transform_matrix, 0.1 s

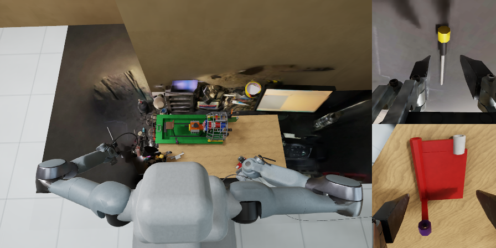R 177 -392 194, 17 -19 -97, 72 69 0, 79. L 360 508 53, 40 21 -89, -46 89 0, 34. Camera 60 -28 1460, 29 0 -96, -3 -100 -1
right matrix: -0.672 0.720 0.174 0.177 0.695 0.694 -0.187 -0.392 -0.255 -0.004 -0.967 0.194; gripper: 0.079
left matrix: -0.790 -0.460 0.405 0.360 -0.410 0.888 0.210 0.508 -0.456 0.000 -0.890 0.053; gripper: 0.034

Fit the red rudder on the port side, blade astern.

right matrix: -0.670 0.719 0.184 0.178 0.696 0.695 -0.181 -0.396 -0.258 0.006 -0.966 0.174; gripper: 0.080
left matrix: -0.790 -0.460 0.405 0.360 -0.410 0.888 0.210 0.508 -0.457 0.000 -0.890 0.052; gripper: 0.035
